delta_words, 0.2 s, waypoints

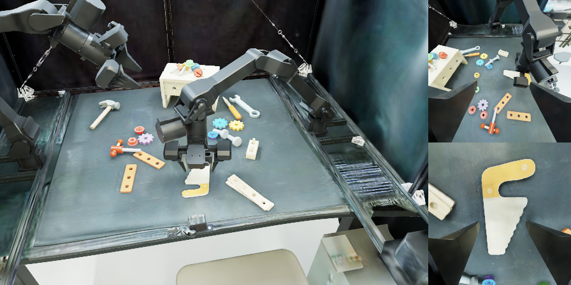R -40 656 668, 2 100 1, -100 2 2, 76. L -201 398 744, 75 66 10, 13 1 -99, 86. Camera 685, 0 64 77, 100 -1 0

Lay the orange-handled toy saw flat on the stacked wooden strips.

R right 1 down 15 cw 1 open 1 L up 1 tipaway 0
